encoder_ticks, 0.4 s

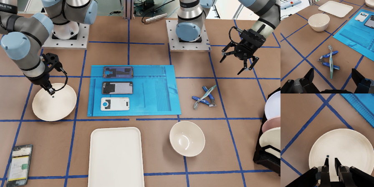R joints 75 -85 130 -135 -90 -149, 436 -359 64, 0 0 -100, 72 69 0, 17. L joints -27 -71 -139 -76 52 119, 375 453 166, 44 -46 -77, -76 -65 -5, 88. Camera 853 -12 814, -48 7 -88, 4 100 7
2900,1075,3525,512,1020,351,17,1742,1243,469,1181,2641,3397,88

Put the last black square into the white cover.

2885,1071,3529,511,1021,349,17,1742,1243,469,1181,2641,3397,89
